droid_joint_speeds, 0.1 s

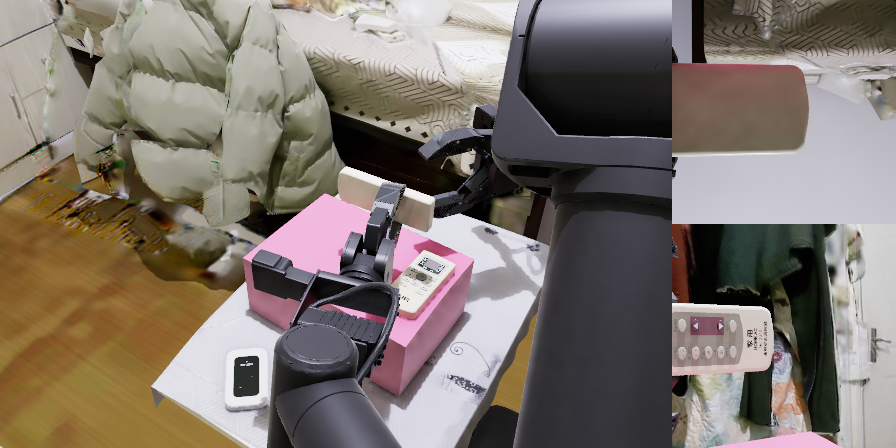R joints 40 -15 -12 -121 -93 54 21, 262 -70 226, 58 82 0, 0 0 -100, 85. L joints 10 44 -26 -111 107 41 -18, 268 -12 229, 26 -97 0, 0 0 100, 51. Camera -14 564 721, 42 -65 -64, -84 -55 0

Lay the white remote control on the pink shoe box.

[-0.02, 0.00, 0.03, 0.01, 0.01, -0.02, 0.00, 0.21, -0.01, 0.00, -0.01, 0.00, 0.00, 0.00, 0.00, 0.74]
